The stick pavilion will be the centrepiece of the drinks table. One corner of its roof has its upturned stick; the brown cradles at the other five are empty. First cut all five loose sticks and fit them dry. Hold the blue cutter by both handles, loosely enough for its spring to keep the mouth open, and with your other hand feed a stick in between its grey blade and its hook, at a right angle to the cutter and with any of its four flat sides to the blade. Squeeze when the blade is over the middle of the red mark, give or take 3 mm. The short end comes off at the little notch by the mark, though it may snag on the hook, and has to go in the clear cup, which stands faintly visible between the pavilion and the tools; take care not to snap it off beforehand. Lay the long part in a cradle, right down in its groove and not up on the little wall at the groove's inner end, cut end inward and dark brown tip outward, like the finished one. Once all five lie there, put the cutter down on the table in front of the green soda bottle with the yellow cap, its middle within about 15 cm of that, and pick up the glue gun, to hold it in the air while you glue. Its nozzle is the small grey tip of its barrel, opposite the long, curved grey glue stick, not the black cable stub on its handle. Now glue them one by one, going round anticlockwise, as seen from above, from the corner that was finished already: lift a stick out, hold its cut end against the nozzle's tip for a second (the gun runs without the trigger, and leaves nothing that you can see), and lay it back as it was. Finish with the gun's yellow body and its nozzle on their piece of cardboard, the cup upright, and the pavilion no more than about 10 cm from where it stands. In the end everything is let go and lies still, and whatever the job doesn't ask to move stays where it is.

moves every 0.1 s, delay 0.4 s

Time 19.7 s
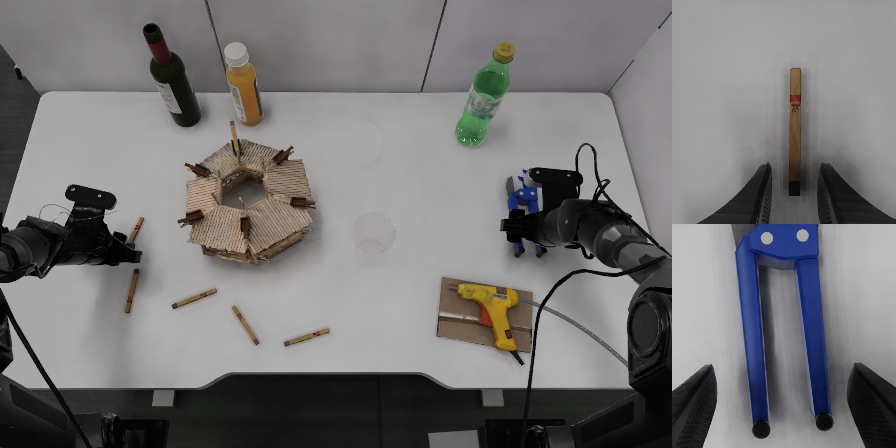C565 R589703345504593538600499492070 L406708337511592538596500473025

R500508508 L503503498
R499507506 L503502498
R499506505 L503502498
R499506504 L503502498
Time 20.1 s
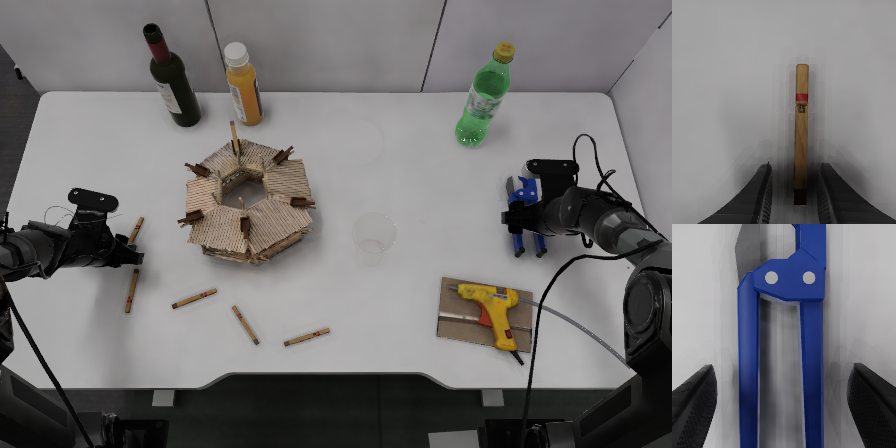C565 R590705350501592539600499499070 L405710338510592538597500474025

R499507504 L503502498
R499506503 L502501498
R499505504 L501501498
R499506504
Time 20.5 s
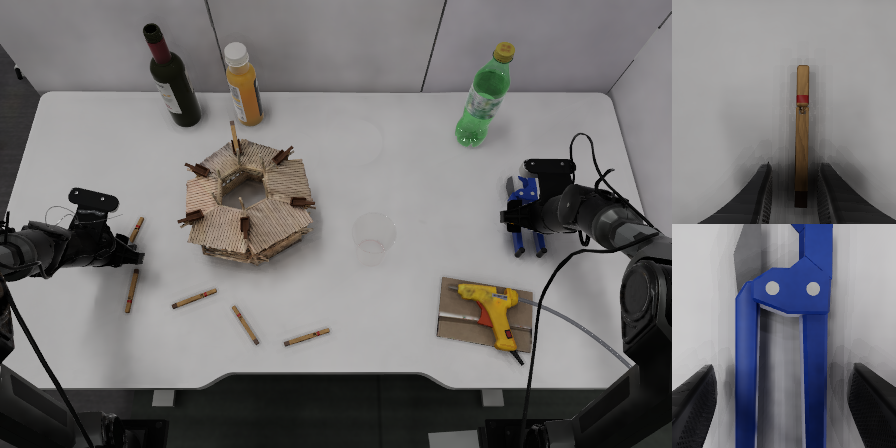C565 R590707352500592539600499501070 L406711338510592538597500474025

R499505504
R499503502
R498501501
hold
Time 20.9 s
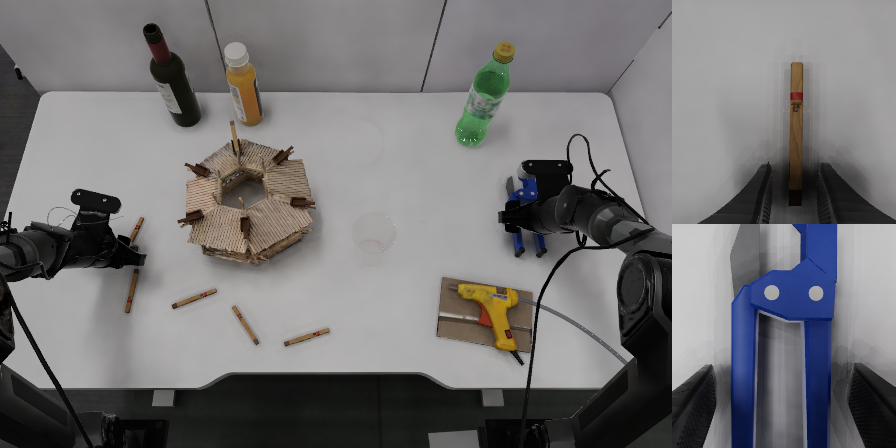C565 R590710353500592539600499501070 L406711337510592538596500474025

hold
hold
hold
R499499500500499500476 L500500500499500500476
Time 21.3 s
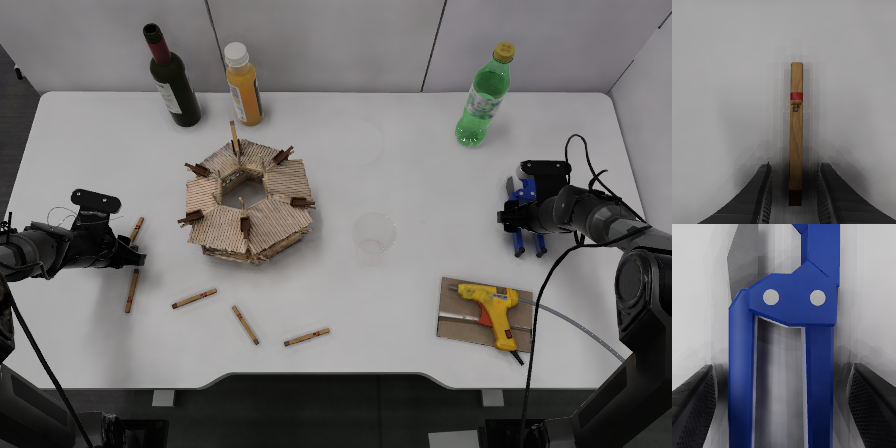C565 R590711354500592539600499501070 L406711337510592538596500474025

R500500500500499500476 L500500500499500500476
R500500500500500500488 L499500500500500500491
L499500500500500500495
L499500500500500500495
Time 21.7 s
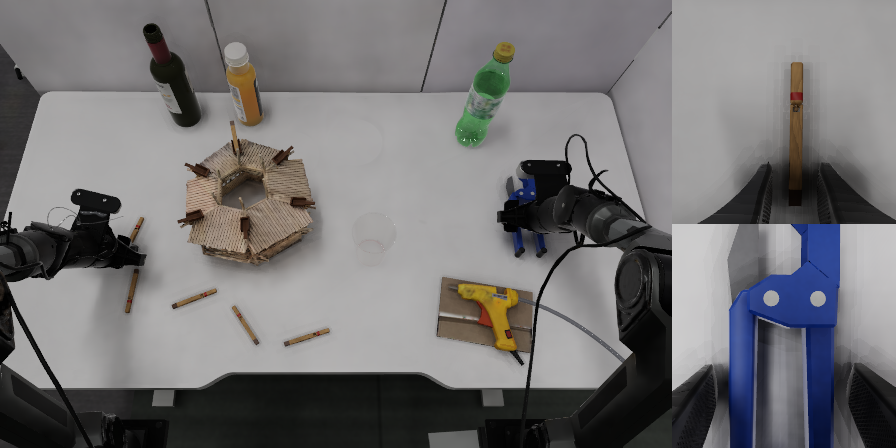C565 R590711354500592539600500500064 L406711337510592538596500474017

L500500500500500499495
hold
hold
hold
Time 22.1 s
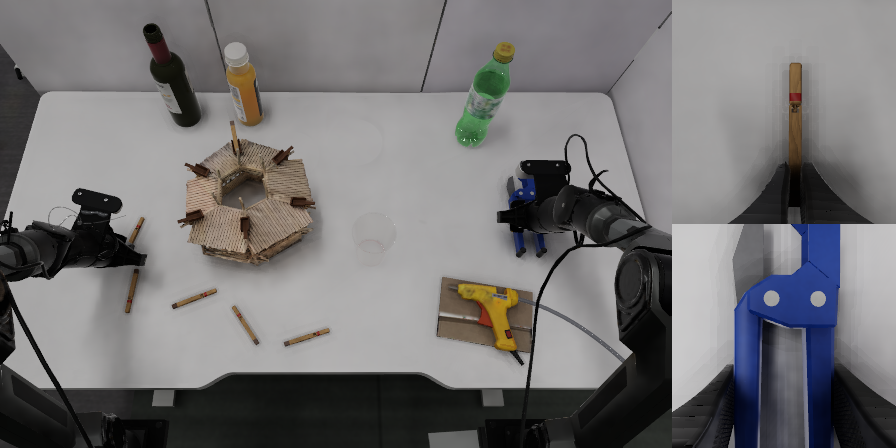C565 R590711354500592539600500501048 L407711337510592538596500473006

hold
R499490500 L499491501
R498481499 L499482501
R488474494500500501500 L506474507500497494495
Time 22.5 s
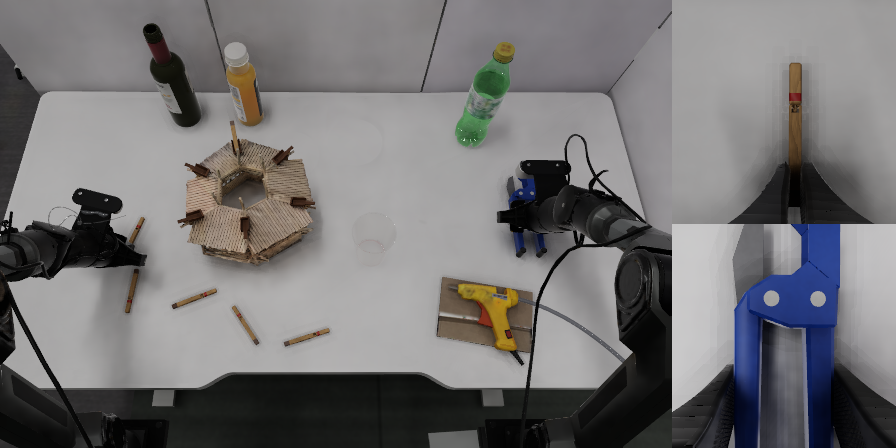C565 R590711354500592539600500501048 L407711337510592538596501473006

R479471491500499502500 L513468515501496489495
R468474486500499504500 L516467519501494486495
R463481480499499505500 L517468519501494485495
R460485477499499505500 L517469518501494486495
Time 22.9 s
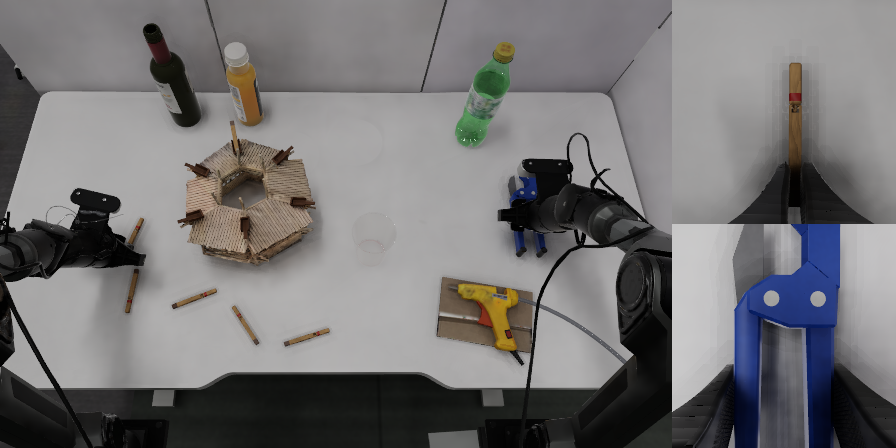C565 R589709353500592539600501499048 L407709337511592536596499474006

R470489483499499504500 L512476513501496490495
R471489484499499505500 L511475514501495490495
R468487482499499505500 L512472517500494488495
R462486478499499506500 L513469520500493487495
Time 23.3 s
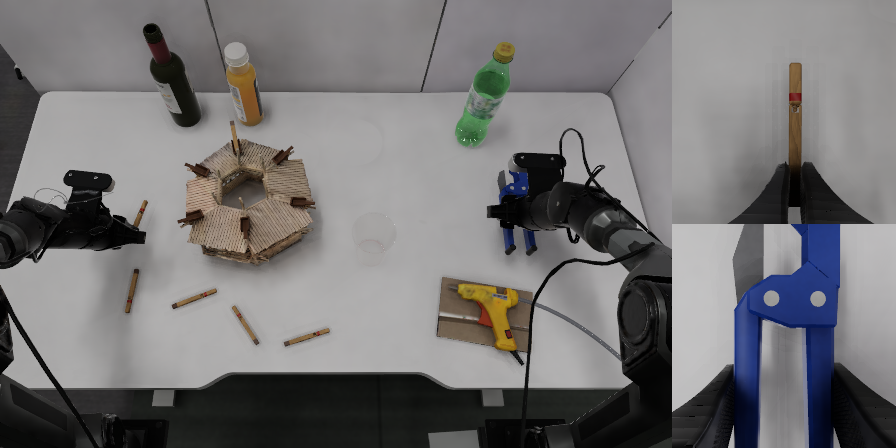C565 R580700350496591540600504500048 L412701342523590537597484480006

R470489482499500505500 L510475515500495490495
R470489482499500505500 L510477514499494490495
R468488481500499506500 L512476516498494488495
R462486478500499506500 L513472519497493486495
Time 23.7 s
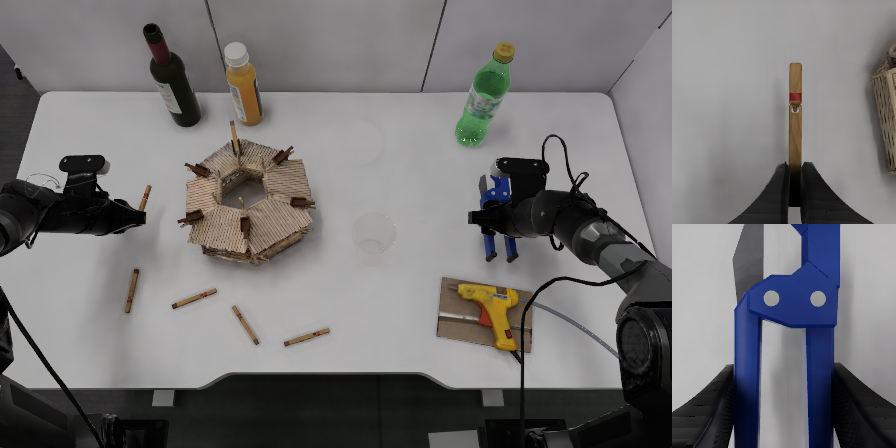C565 R570697346492591541600509501048 L416695346531587537595472485006

R471490482499499505500 L511477514497494489495
R471490482499499505500 L511478514496494490495
R469489480499498506500 L513477516496493490495
R464487477499498507500 L514474519495492488495
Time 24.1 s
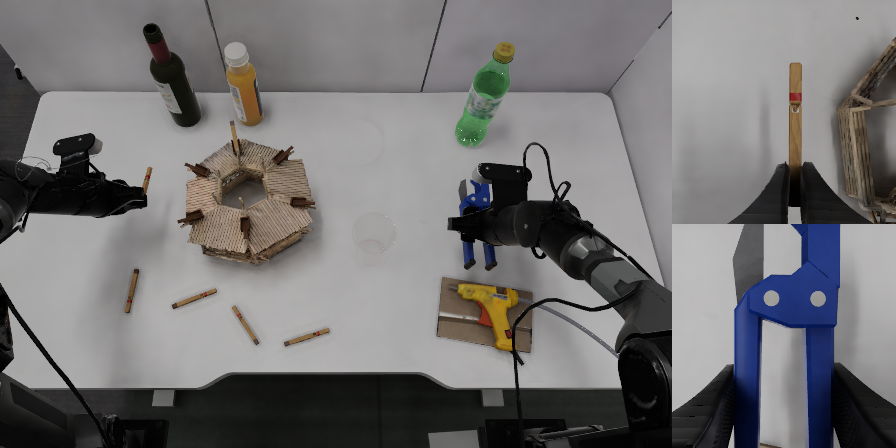C565 R559693341486590541599515501048 L419688351539584538592461492006

R472490481499499505500 L512480514496495491495
R472490480499499505500 L514480514495495491495
R469489478499499506500 L516479516494494491495
R465488475500498507500 L518477519493492490495
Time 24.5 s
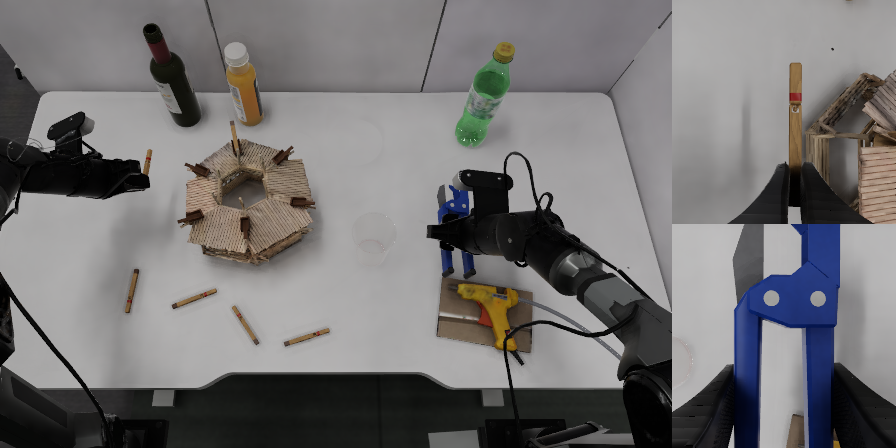C565 R549689336480589541598521502048 L421682356545581538587450502006

R474491480500498505500 L515481514495494493495
R473491481500498506500 L517483514494494493495
R469490481500498507500 L521482516493493493495
R464488478500498508500 L524481519492491492495
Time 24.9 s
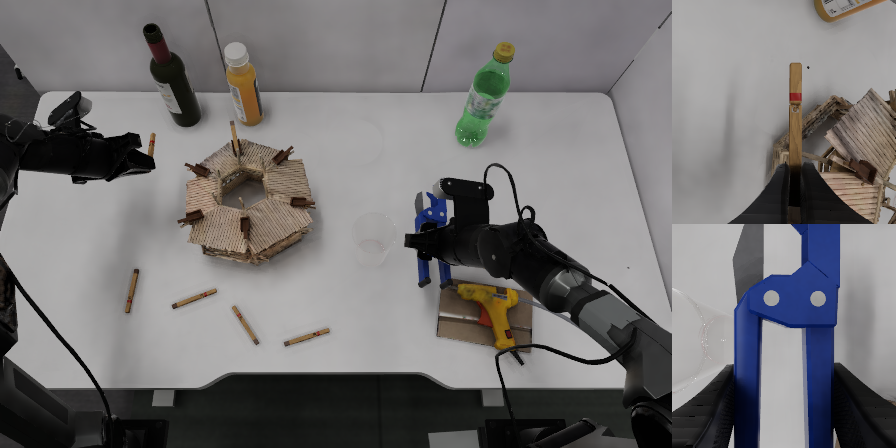C565 R539686331474587541596527502048 L424676361551578537581442513006

R467489480501498508500 L530481520491490491495
R471491483500499507500 L534481520490489491495
R478493488501499505500 L532484517490491492495
R486494493501499504500 L536485513490491493495
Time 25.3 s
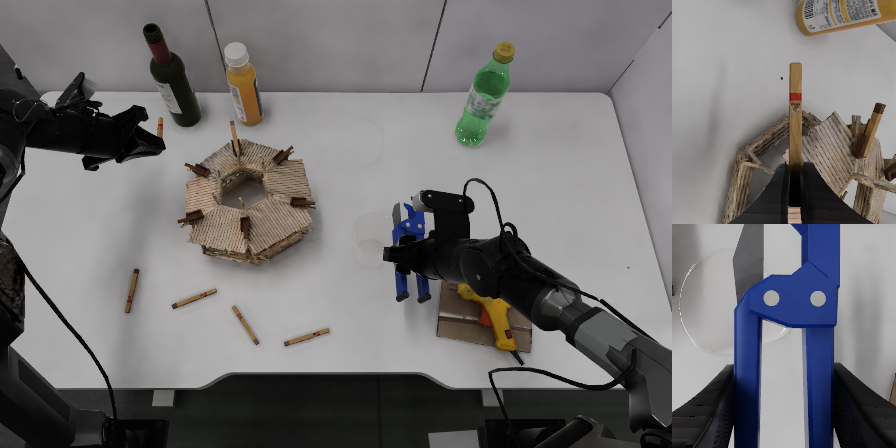C565 R529684324468586540594533504048 L430671367554576535573437524006

R493495497 L539486511490491493495
R497496499 L541486511490491493495
R498496499 L543487508490491493495
R498496499 L544488506490492493495
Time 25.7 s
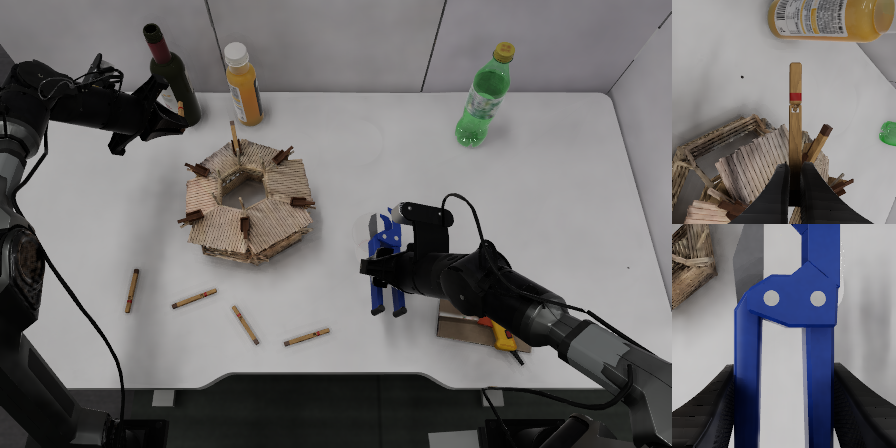C565 R520682319462584539592540504048 L440667373557575534563433541006

R498497499 L546489504490492493495
R499497499 L533491502494494495495
L533491499493494495495
L536491498492494495495
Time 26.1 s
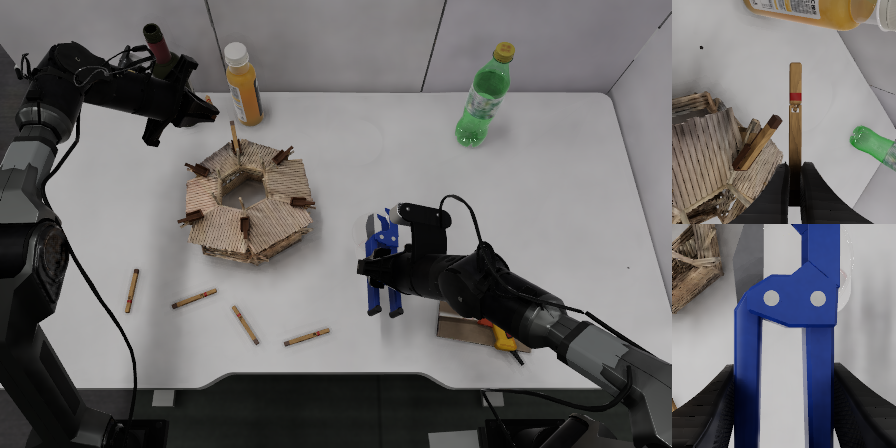C565 R519682319461583539591541504048 L453664377560574531552435555006

L543490498491493494495
L533491498494495496495
L533492496494495496495
L536493494492494495495
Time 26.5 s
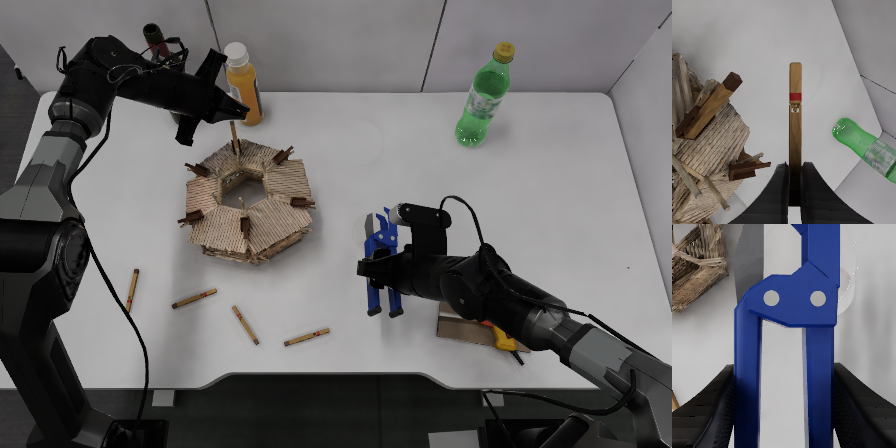C565 R519681319460583540591541506048 L465663377563573527543438565006

L542492493491492494495
L532492495494494496495
L532493494493494496495
L535493491492493495495
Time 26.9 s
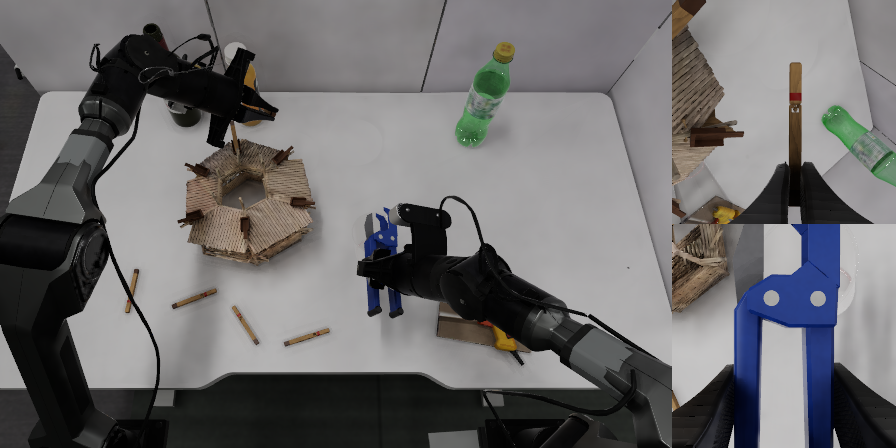C565 R519681319460583540591541506048 L476662375565572523536443574006

L537494490490492495495
L541496486488492495495
L541497484487491495495
L536497485489492495495
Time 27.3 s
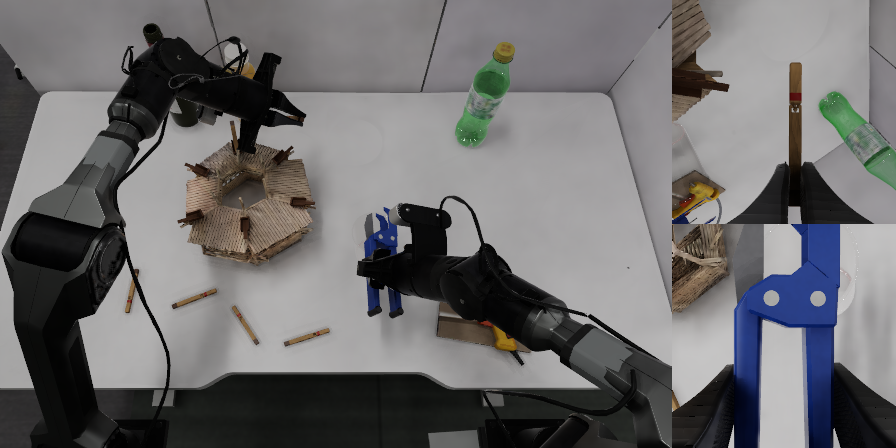C565 R519681319460583540591541506048 L488662372567571520527451583006

L535499484488491495495
L535501481486491496495
L529501484487492496495
L530503480486491497495
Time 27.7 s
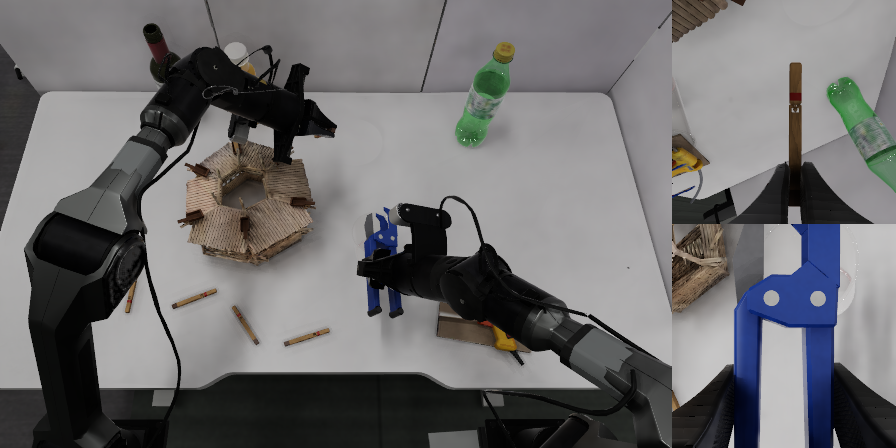C565 R519681319460583540591541506048 L500663366569571515517464592006

L529504480485491497495
L524502483488492497495
L520503483489493498495
L516503485491493498495
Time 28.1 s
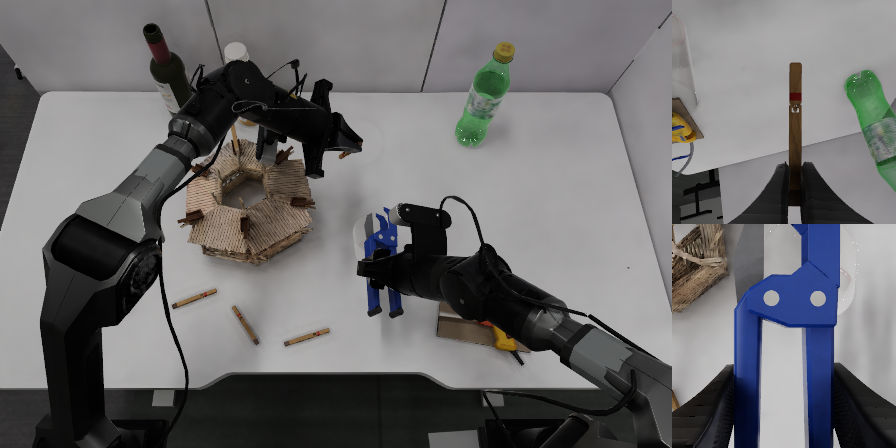C565 R519681319460583540591541506047 L510664361570571510508478597006

L515502486492493498495
L511498490495496498495
L508492490498498498495
L505490490
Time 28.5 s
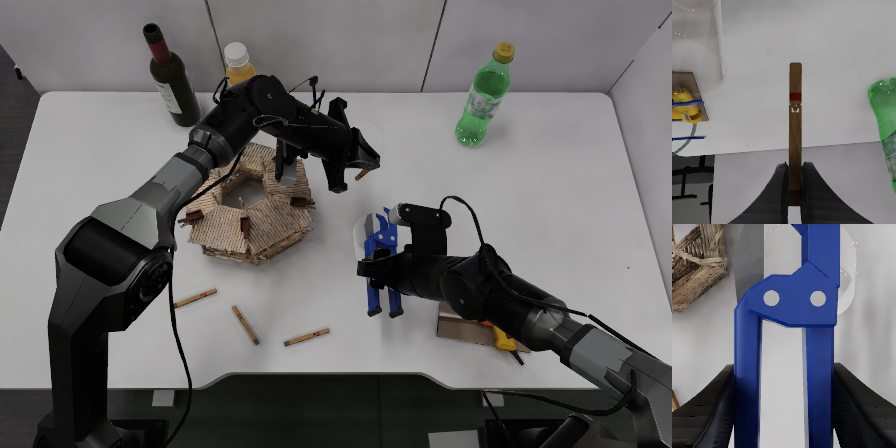C565 R519681319460583540591541506047 L517667355570571506500492600006

L505490489
L505488489
L505487490503499498495
L505488490503500498495
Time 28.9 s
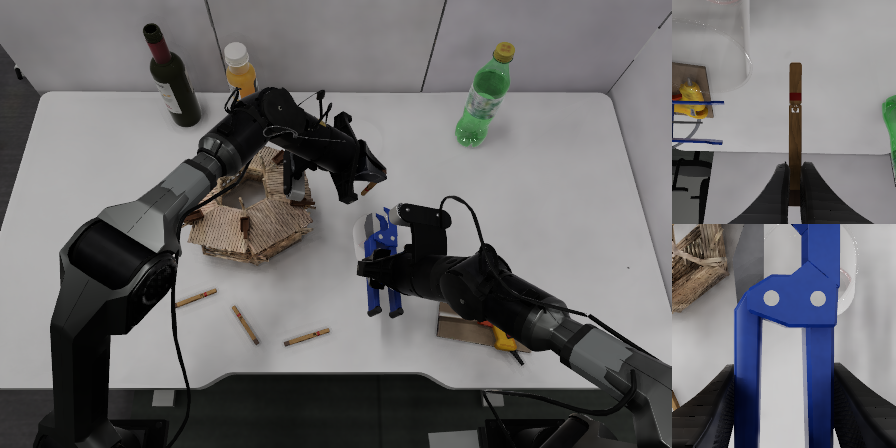C565 R519681319460583540591541506047 L519670351570572503496500600006

L505488491503500498495
L504488494503500498495
L504488497503500498495
L504488498503500498495
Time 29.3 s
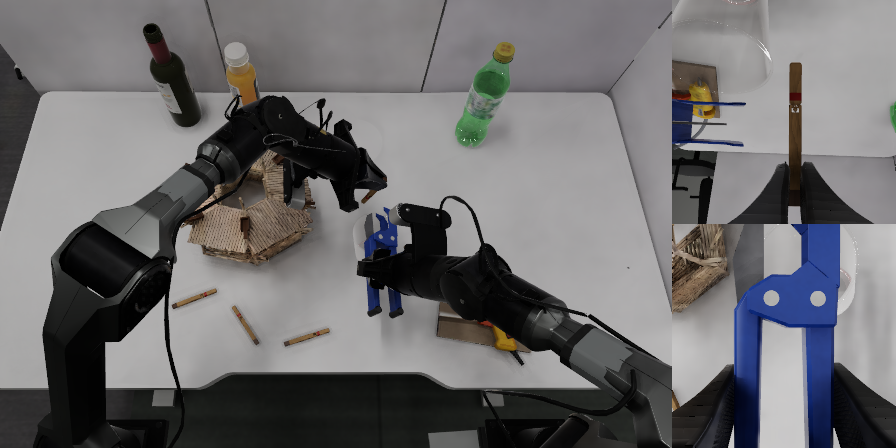C565 R519681319460583540591541506047 L519670348570572503495501600006

L504488498
L504489498
L503490499
L502494499
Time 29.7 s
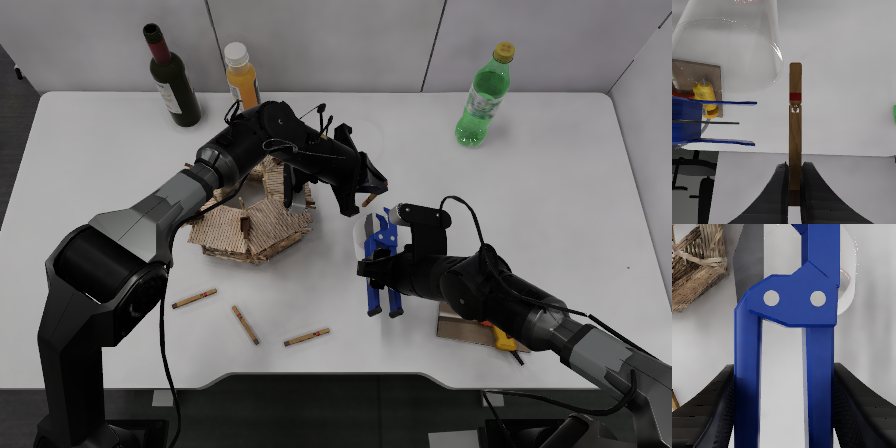C565 R519681319460583540591541506047 L519670347570572504494501600006

L501497500
hold
hold
hold
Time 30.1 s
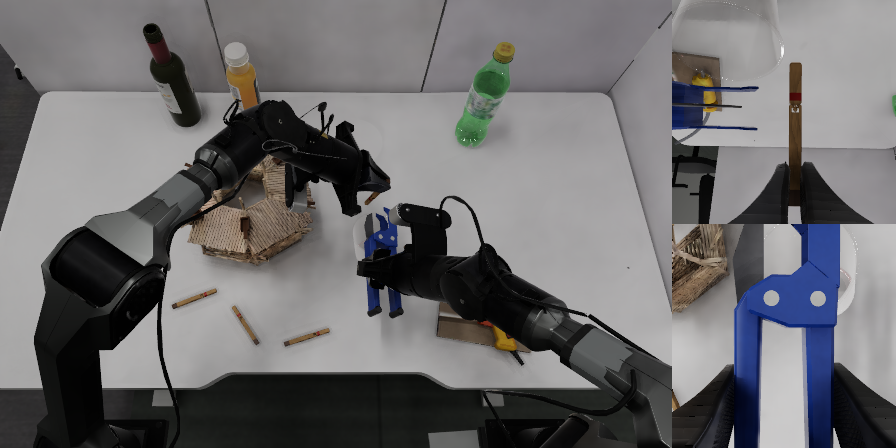C565 R519681319460583540591541506047 L520668346571571505494499600006

L502500497500500502495
L504500494500499504495
L504499491501499504495
L503499491501499504495
L501500491501499503495
L499503490
L499504488
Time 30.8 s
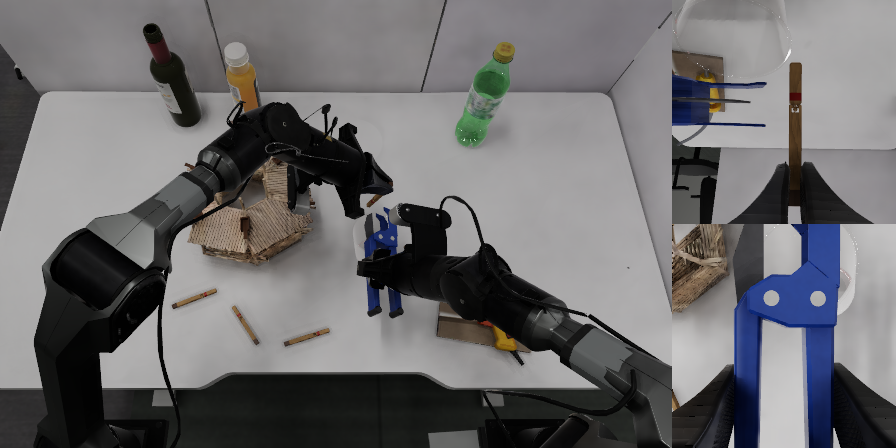C565 R519681319460583540591541506047 L521667345570572505495498600006

L499504488
L499503491
L499503493
L499503493
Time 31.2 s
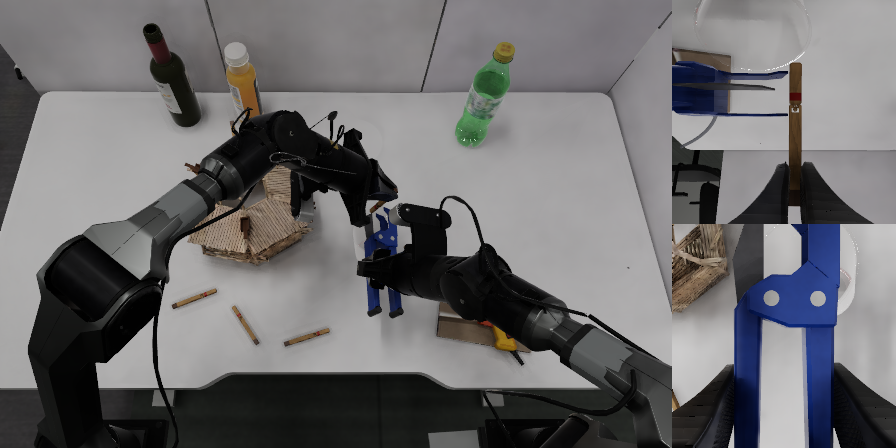C565 R519681319460583540591541506047 L522666341568573506494497600006

L500503493
L501503493
L501503493
L500503496
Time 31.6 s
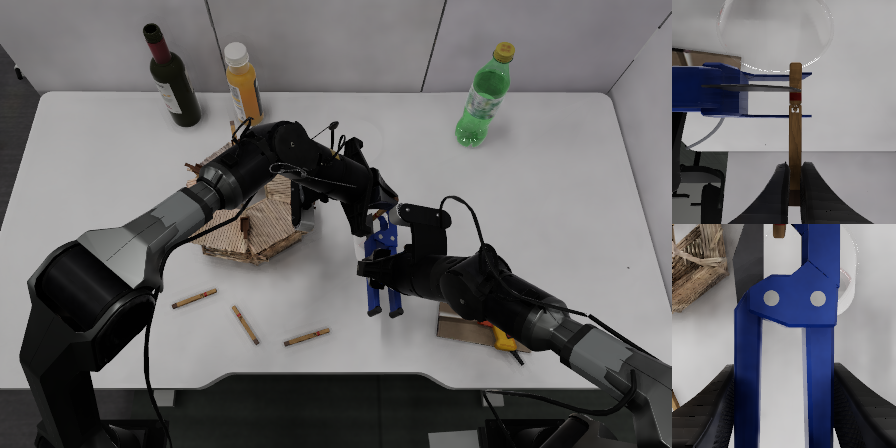C565 R519681319460583540591541506047 L522667338568573506494497600006

L499503498
L499503500
L499503500
L499502500
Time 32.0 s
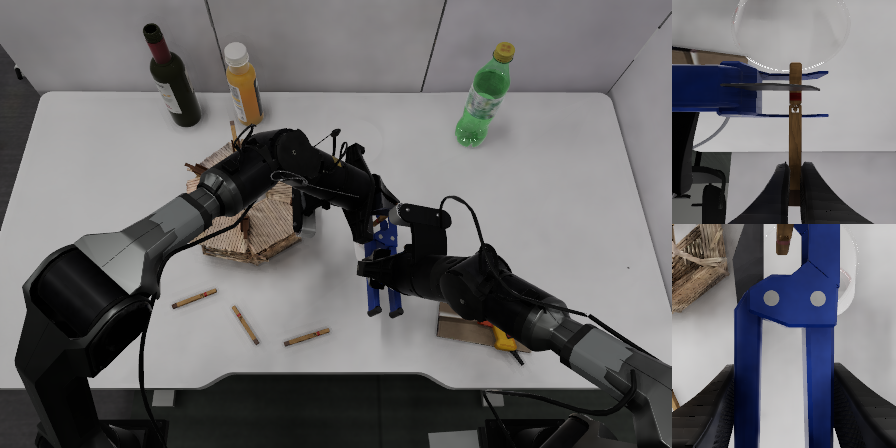C565 R519681319460583540591541506047 L523667335568573506494497600006

L498502500
L498502500
L499502500
hold
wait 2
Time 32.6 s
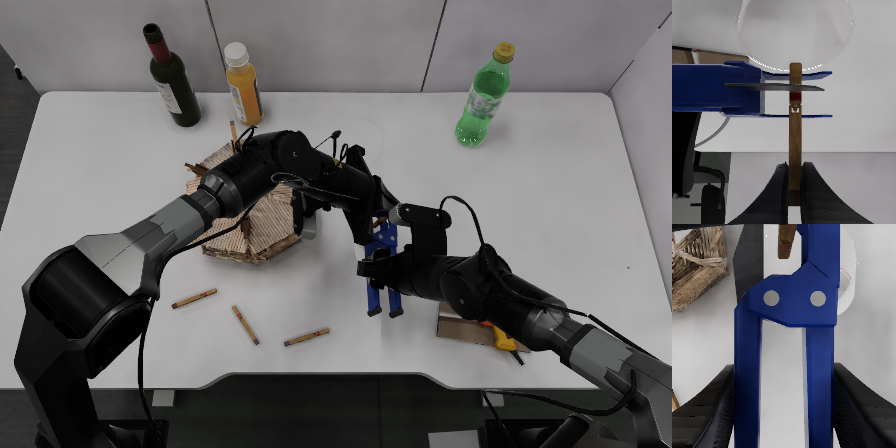C565 R519681319460583540591541506047 L523667335568573506494497600006

hold
R500500500500500500478
R500500500500500500478
R500500500500500500489
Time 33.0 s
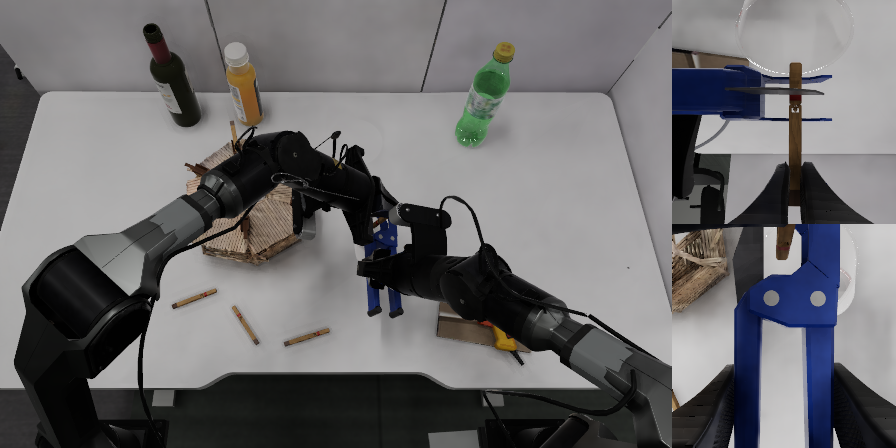C565 R519681319460583540591541506047 L523667335567574506494497600006

hold
hold
hold
R499499501500500500517
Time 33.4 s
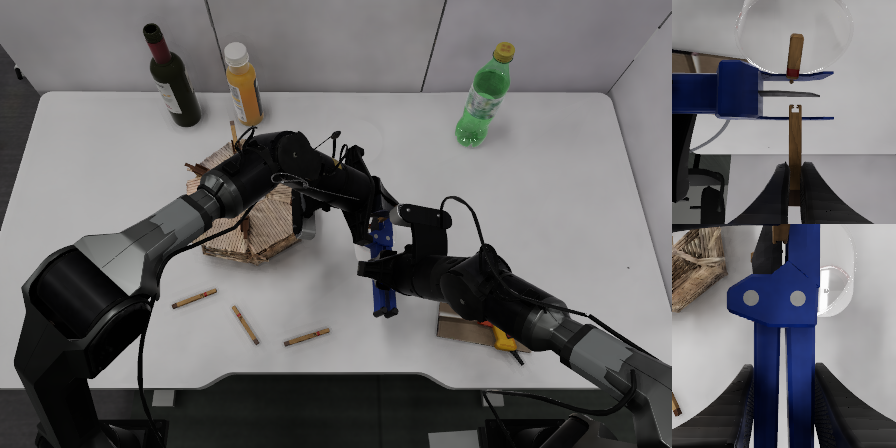C565 R519681318460583540591541505029 L523667335567574507494497600006

R499499501500500500517
R499499501500500500508
hold
hold
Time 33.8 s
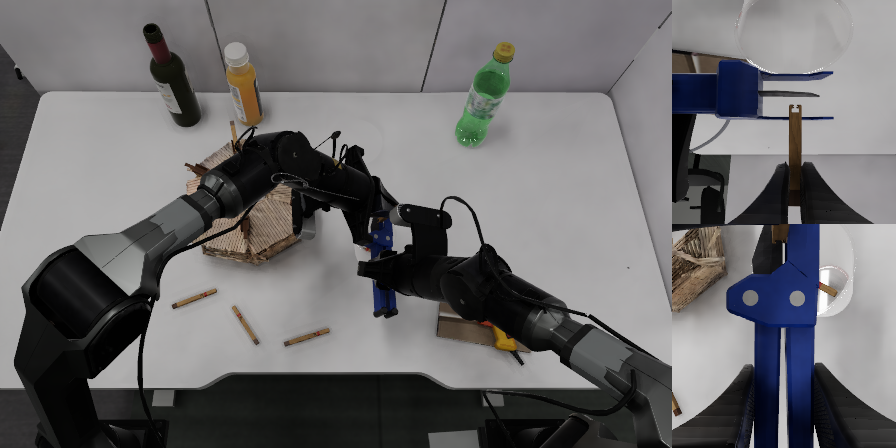C565 R519681318460583540591541505033 L523667335567574507494497600006

hold
hold
hold
hold
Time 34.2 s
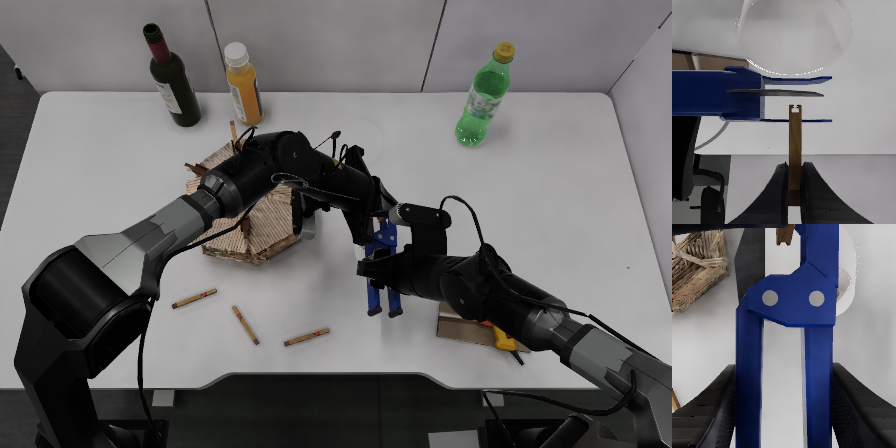C565 R519681319460583540591541506046 L523667335567574507494497600006

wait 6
L501494502
L503487505
L500484504504505501495
L495487501507509503495
L488492498511514505495
L483492498514517506495
L479491498516519507495
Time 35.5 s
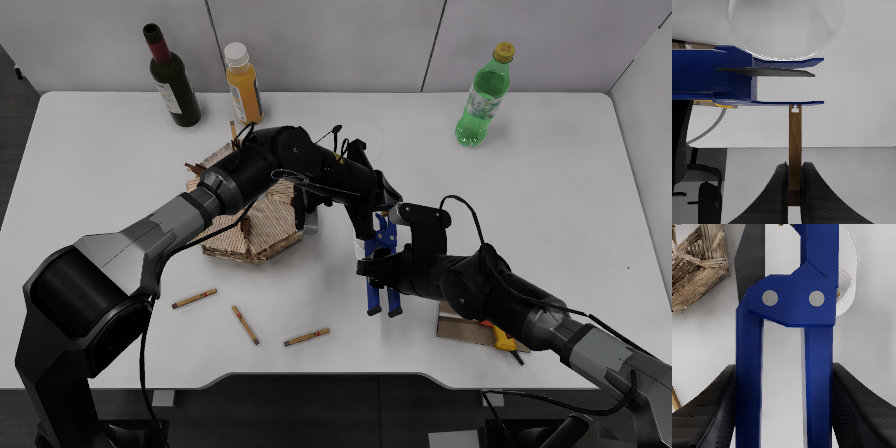C565 R519680319460583540591541505046 L524664337569572508493495600006

L477490499517519507495
L475492499517520507495
L474495499516520507495
L472499498516520508495
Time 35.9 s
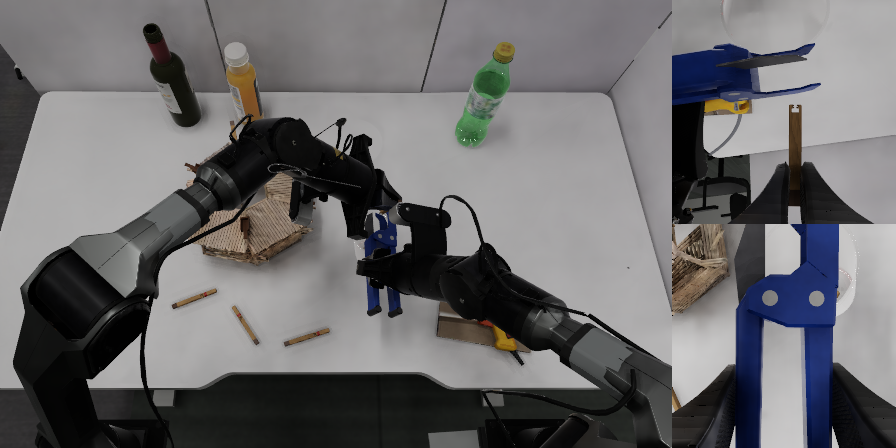C565 R519680319460583540591541505046 L522662335567574504510485598006

L470503497515520509495
L468506496514521509495
L467507496514521509495
L465508495514521509495
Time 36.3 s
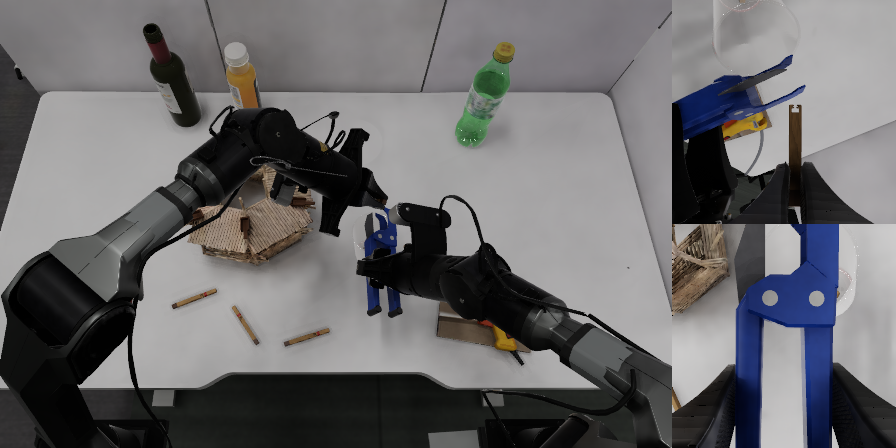C565 R519680319460583540591541505046 L516659334563577504532469590006

L464508495514522509495
L462508494513522509495
L461508494513522509495
L459507493513522509495
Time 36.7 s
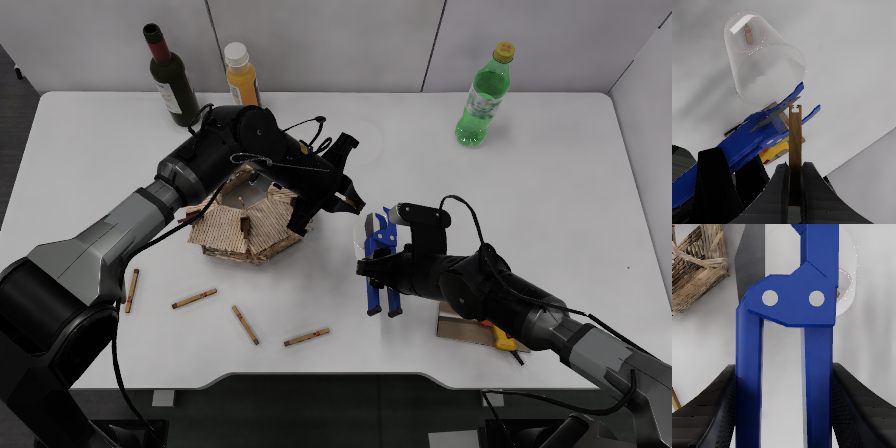C565 R519680319460583540591541505046 L507660333558581502554460574006

L459507492513522508495
L458505491513522508495
L457505490513522508495
L457503490514521508495
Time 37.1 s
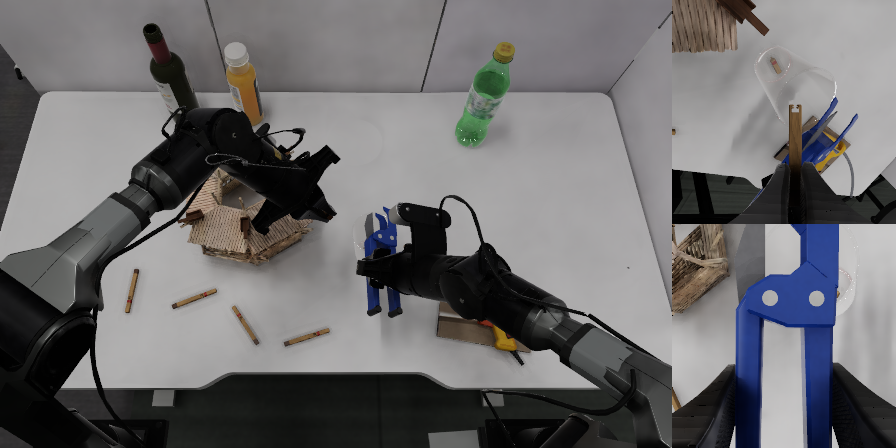C565 R519680319460583540591541505046 L496662331552585501573455552006

L458502491514521508495
L460501492514521508495
L461500493514521508495
L462500493514521509495
